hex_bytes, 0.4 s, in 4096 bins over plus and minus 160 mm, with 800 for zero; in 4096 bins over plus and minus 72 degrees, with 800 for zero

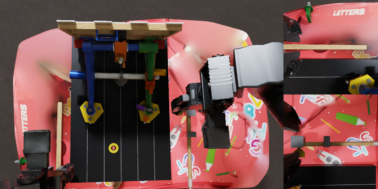R 201 821 74, 0 99 -15, -100 0 -3, 45. L -154 809 -79, -1 99 16, 100 0 4, 19. Camera 858, 8 99 14, 100 -8 0

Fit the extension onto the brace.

7F27FF7F78008008007577FD805884800800800C02
